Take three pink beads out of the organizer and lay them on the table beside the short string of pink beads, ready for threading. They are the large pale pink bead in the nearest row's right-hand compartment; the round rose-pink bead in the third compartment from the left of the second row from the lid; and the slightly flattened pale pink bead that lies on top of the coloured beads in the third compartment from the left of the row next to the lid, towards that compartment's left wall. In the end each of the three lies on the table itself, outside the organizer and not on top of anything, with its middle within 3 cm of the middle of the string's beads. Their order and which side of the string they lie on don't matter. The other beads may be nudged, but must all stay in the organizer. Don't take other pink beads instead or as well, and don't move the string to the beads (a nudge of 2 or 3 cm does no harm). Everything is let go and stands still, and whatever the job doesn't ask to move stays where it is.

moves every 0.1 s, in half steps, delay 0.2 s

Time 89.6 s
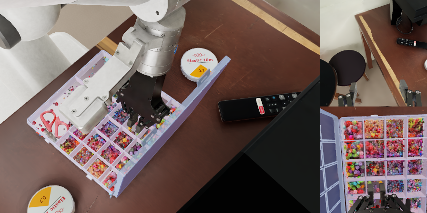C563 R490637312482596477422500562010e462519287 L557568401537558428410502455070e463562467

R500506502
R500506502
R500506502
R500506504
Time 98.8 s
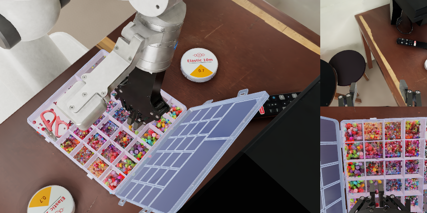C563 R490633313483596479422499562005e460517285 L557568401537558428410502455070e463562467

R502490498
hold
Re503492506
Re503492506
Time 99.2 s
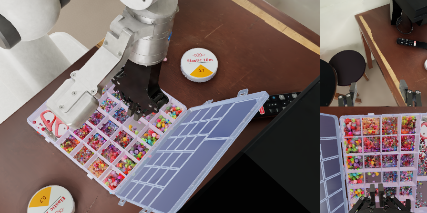C563 R490630314487598484422500562005e458514281 L557568401537558428410502455070e463562467

hold
hold
hold
R506502521502500498500e505506505
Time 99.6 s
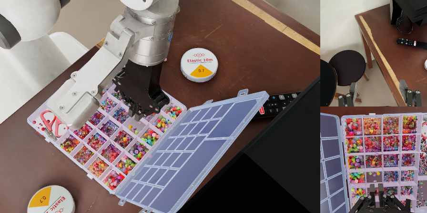C563 R490630314487598484422500562005e458513282 L557568401537558428410502455070e463562467

R516508566509498493500e511526509
R528512618518498486500e516548514
R527510646524500485500e516560518
R522502638522500487500e514558518
R513498594515502490500e508542513
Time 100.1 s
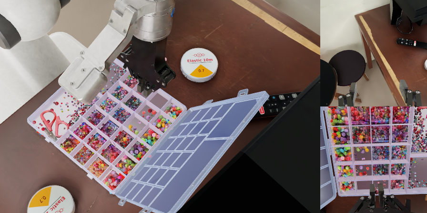C563 R495631333496600494421501562005e460519284 L557568401537558428410502455070e463562467

R503500543508502497500e503520506
R501502510
hold
hold
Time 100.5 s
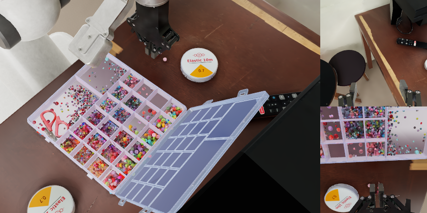C563 R496631345499600501422499562005e461525286 L557568401537558428410502455070e463562467

hold
R504512500500500500490
R504524502
R500522502
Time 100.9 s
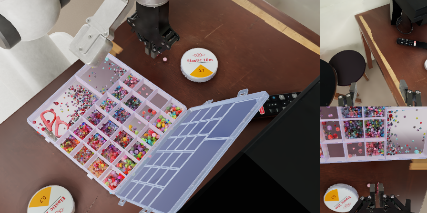C563 R497631345500600501422499562005e462526286 L557568401537558428410502455070e463562467

R498522502
R500524500e507504511
R498518500e505500511
R500512498
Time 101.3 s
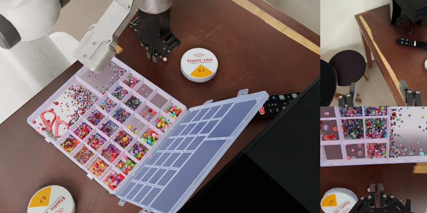C563 R497636345499600501422499562005e462528287 L557568401537558428410502455070e463562467

R502514498
R502512500
R498510500
R500504500500500500514
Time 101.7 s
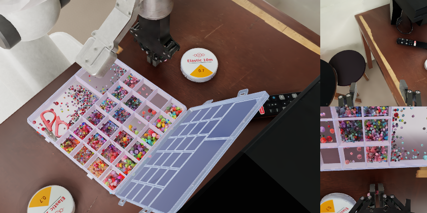C563 R497639345500600501422499562005e463529288 L557568401537558428410502455070e463562467

R500502498500500500507
R500500498498500500505
R500498498
R500490500
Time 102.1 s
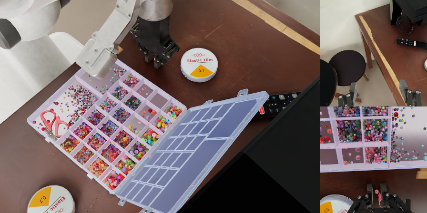C563 R497639345500600500421500562013e463530288 L557568401537558428410502455070e463562467

R500484500
R502464484495500491493
R502446466488500484493
R501462472491500489500
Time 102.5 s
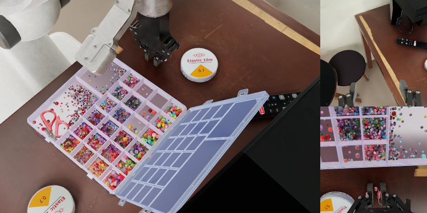C563 R497637345500600500421501562011e462529288 L557568401537558428410502455070e463562467

R501486488e498476498
R500498496e502488502
hold
hold
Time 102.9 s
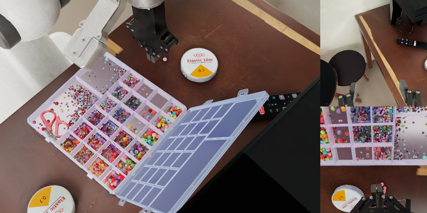C563 R497631342507600495422508562001e461524285 L557568401537558428410502455070e463562467

hold
R503502478498500498500e495492491
R507508424495502493500e480476469
R508510366491504489500e458460445
R500506337489504489500e446450433
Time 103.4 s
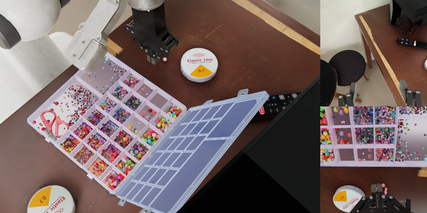C563 R497631339508600495422509561001e460522284 L557568401537558428410502455070e463562467

R490500350491502493500e443452441
R486496396495500495500e456466460
R494496453e478482481
R497498488
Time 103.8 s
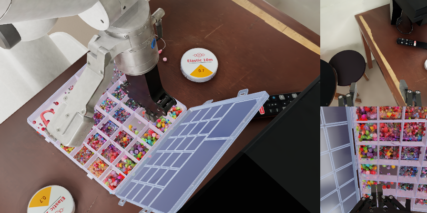C563 R497633310515598489423518560001e452514274 L557568401537558428410502455070e463562467

hold
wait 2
R500510498
R500518498
R502522498
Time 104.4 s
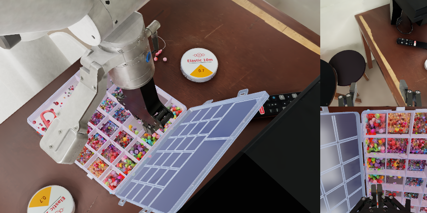C563 R496633309515598489423519561001e450513272 L557568401537558428410502455070e463562467

R504522498e495536489
R504514498e492534487
R500510502
R502504498502502500508
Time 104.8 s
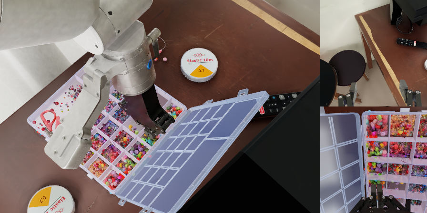C563 R497637308515598488422519560001e450517271 L557568401537558428410502455070e463562467

R502502498500502500508
R504500497500502500506
R504502497
R504504497
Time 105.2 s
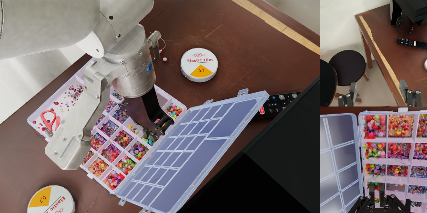C563 R497637308515598489423518561007e449519270 L557568401537558428410502455070e463562467

R502506498
R502508498e497516496
R500508498e497516496
R500508500
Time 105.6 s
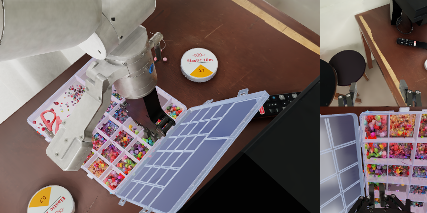C563 R497637308515598489423519561008e449519270 L557568401537558428410502455070e463562467

R498508500
R498508500500500500492
R498508498500500500492
R496506500
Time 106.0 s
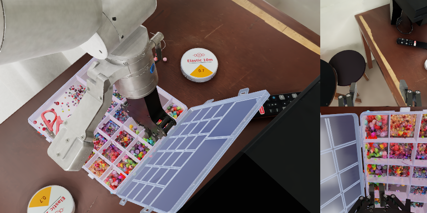C563 R498637308515598489423519561005e449520270 L557568401537558428410502455070e463562467

R496506502
R496506502
R496506502
R494498501
R494492501
R494482503
R496474503
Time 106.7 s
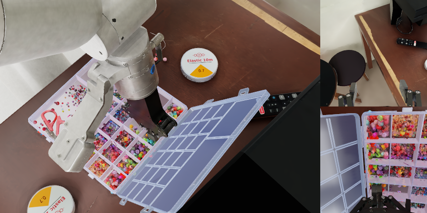C563 R498637308515598489423519561000e448520270 L557568401537558428410502455070e463562467

R499468510509500505500
R500464516517500510500
R505474507509502505500
R508488497
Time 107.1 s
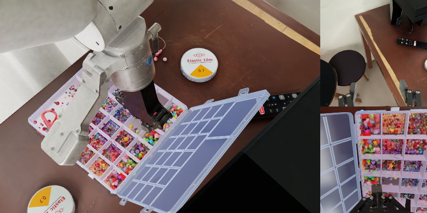C563 R495633310511599494422513561000e447517269 L557568401537558428410502455070e463562467

R502498498
hold
R502502496
R503504494498500498500
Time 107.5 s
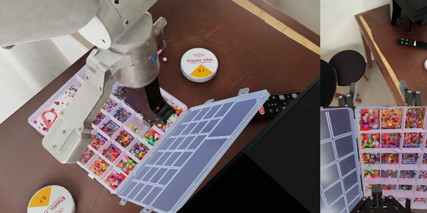C563 R496630311510599496422510562000e447515269 L557568401537558428410502455070e463562467

R503504494496500498500
R498506496496500498500
R496506500496500498500
R496508502
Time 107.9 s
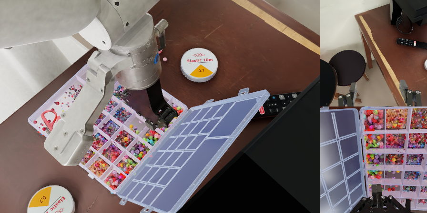C563 R497631309512599494423513562000e447515269 L557568401537558428410502455070e463562467

R496508500496500500500
R498506498e507498507
R498506500496498498500e505496507
R500504498
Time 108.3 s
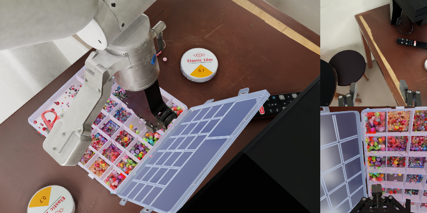C563 R497632309513599491423515562000e447516269 L557568401537558428410502455070e463562467

R498506500496500498500
R498506500
R496508503496498498500
R498506502
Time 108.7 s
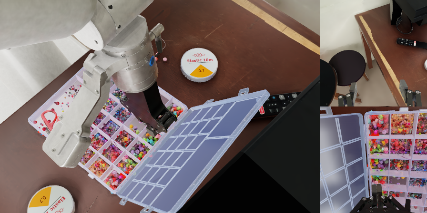C563 R498633308516598489424519562000e448516269 L557568401537558428410502455070e463562467

R494506503
R496506502
R498508502
R498508504
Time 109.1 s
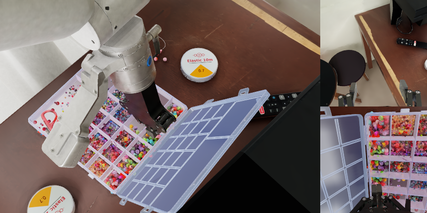C563 R498633307517598487424521561000e448517269 L557568401537558428410502455070e463562467

R500508504
R500506502
R500506500
R502506500
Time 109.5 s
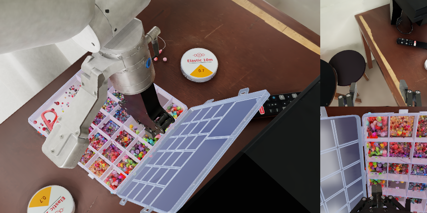C563 R497635307516598488423520561000e448518270 L557568401537558428410502455070e463562467

R502508500
R502508502
R500506502
R500504502
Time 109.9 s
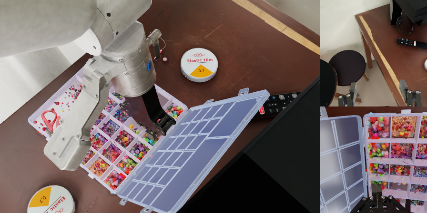C563 R498636307517598487423521561000e448518270 L557568401537558428410502455070e463562467

R502504500
R504506498
R502506500
R500506502
